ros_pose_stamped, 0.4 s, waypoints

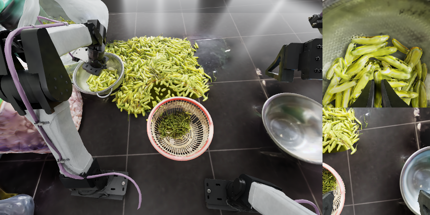R 272 -276 317, 48 1 -88, 0 -100 -1, 90. L 450 359 79, 11 47 -88, 97 -25 -1, 7. Camera 48 -2 562, 43 6 -90, 7 -100 -4
right_pose: {position: {x: 0.2719, y: -0.2764, z: 0.3167}, orientation: {x: -0.969, y: 0.002, z: -0.245, w: 0.007}}
right_gripper: {position: 0.0896}
left_pose: {position: {x: 0.4496, y: 0.3587, z: 0.0793}, orientation: {x: -0.765, y: -0.593, z: -0.194, w: 0.158}}
left_gripper: {position: 0.0070}

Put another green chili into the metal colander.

right_pose: {position: {x: 0.2719, y: -0.2764, z: 0.3168}, orientation: {x: -0.969, y: 0.002, z: -0.245, w: 0.007}}
left_pose: {position: {x: 0.4625, y: 0.3538, z: 0.0652}, orientation: {x: -0.745, y: -0.619, z: -0.186, w: 0.163}}
left_gripper: {position: 0.0053}
